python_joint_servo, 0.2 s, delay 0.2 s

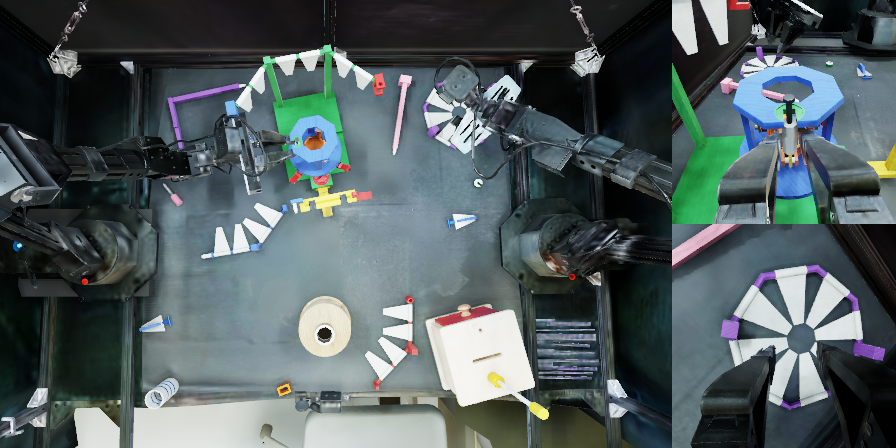R joints -50 -8 48 -27 25 11, 283 -280 74, 46 14 -88, 72 -65 27, 31. L joints 40 15 53 31 -63 -10, 200 66 116, 19 -97 -14, -98 -19 0, 11. Camera -20 6 857, 9 -2 -100, -1 -100 2
right.servo_j([-0.878, -0.135, 0.841, -0.463, 0.433, 0.199])
right.gripper.move(0.031)
left.servo_j([0.695, 0.268, 0.930, 0.542, -1.106, -0.171])
left.gripper.move(0.011)

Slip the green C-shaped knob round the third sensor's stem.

right.servo_j([-0.866, -0.144, 0.847, -0.390, 0.541, 0.152])
right.gripper.move(0.032)
left.gripper.move(0.000)
